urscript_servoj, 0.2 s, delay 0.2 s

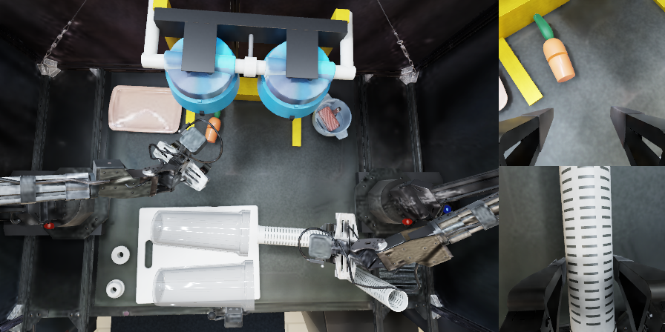R joints 32 -24 51 -11 50 42, -101 -240 109, 2 26 -97, 100 -7 0, 48. L joints 7 -2 37 37 35 -71, 126 101 109, 40 -35 -85, -63 -78 2, 60. Camera -7 0 856, 14 -5 -99, -1 -100 5
servoj([0.5515, -0.4103, 0.8888, -0.1989, 0.8767, 0.7354]) # right
rq_move(56) # right
servoj([0.1277, -0.0424, 0.6441, 0.6391, 0.6184, -1.2334]) # left
rq_move(5) # left

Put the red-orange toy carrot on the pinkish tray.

servoj([0.5471, -0.4005, 0.8930, -0.1923, 0.8789, 0.7310]) # right
rq_move(129) # right
servoj([0.1962, 0.1114, 0.5244, 0.6625, 0.6777, -1.3679]) # left
rq_move(0) # left
